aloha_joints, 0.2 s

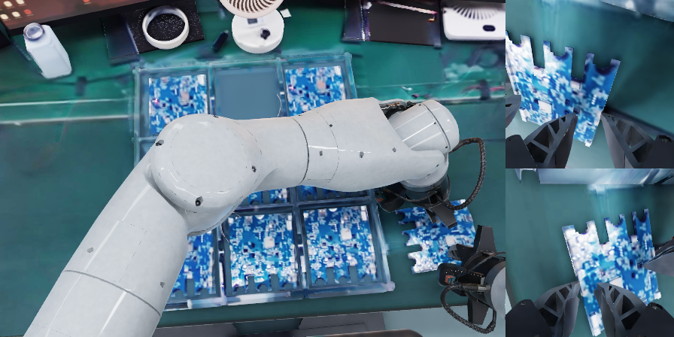R joints -87 20 21 -140 19 26 -9, 186 -330 18, 37 4 -93, 92 -18 36, 20. L joints 13 -113 25 -52 77 -47 5, 284 -315 18, -16 -42 -89, 93 25 -28, 25. Camera 88 24 805, 35 -2 -94, -7 -100 0
[0.233, -1.977, 0.431, -0.904, 1.349, -0.826, 0.093, 0.32, -1.519, 0.348, 0.370, -2.443, 0.340, 0.451, -0.153, 0.26]

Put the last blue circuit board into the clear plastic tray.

[0.201, -1.921, 0.376, -1.016, 1.271, -0.850, 0.011, 0.28, -1.486, 0.403, 0.421, -2.485, 0.332, 0.442, -0.109, 0.24]
